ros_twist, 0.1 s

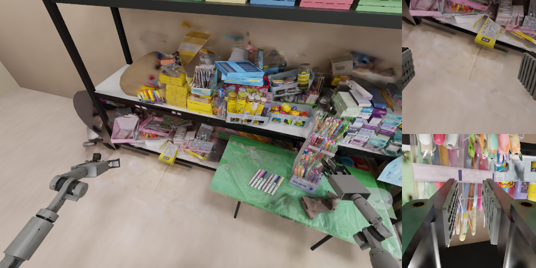R 586 -563 249, 97 -3 -23, 3 100 -1, 21. L 612 444 231, 75 0 -66, 1 -100 2, 81. Base. Camera 60 0 957, 71 1 -71, 0 -100 -1

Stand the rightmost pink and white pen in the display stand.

right_twist: {linear: {x: -0.175, y: -0.015, z: 0.069}, angular: {x: -0.03, y: 0.03, z: -0.03}}
right_gripper: {position: 0.023}
left_twist: {linear: {x: 0.000, y: 0.000, z: 0.000}, angular: {x: 0.00, y: 0.00, z: 0.00}}
left_gripper: {position: 0.081}
cmd_vel: {linear: {x: 0.000, y: 0.000}, angular: {z: -0.02}}
